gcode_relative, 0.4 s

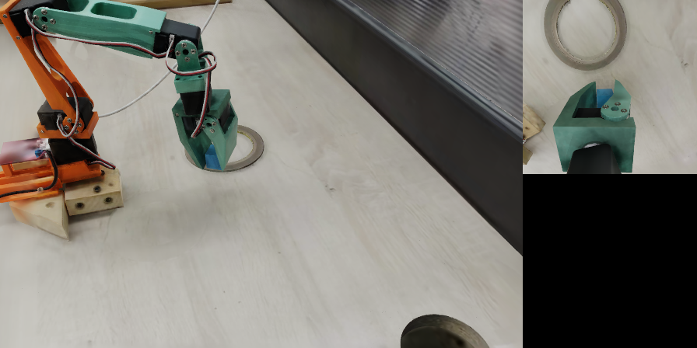R 145 -32 51, 11 -3 -99, 88 -46 11, 19. Camera 94 -456 367, 17 75 -63, 97 -22 0

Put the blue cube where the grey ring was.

G91 G1 X-20.8 Y-68.0 Z-1.7 A0.0 B0.2 C-26.2 S0.0
